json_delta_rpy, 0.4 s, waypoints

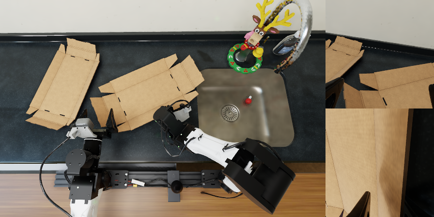R 287 8 32, 63 29 -72, -65 -31 -70, 32. L 243 241 168, 100 -4 -8, -3 -100 7, 96. Camera 90 1 780, 26 1 -96, 0 -100 -1

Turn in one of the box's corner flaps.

{"right": {"position": {"x": 2.5, "y": 1.6, "z": 0.3}, "rotation": {"roll": 0.0, "pitch": 0.0, "yaw": 0.1}, "grip": 0.12}, "left": {"position": {"x": 0.0, "y": 0.0, "z": 0.1}}}
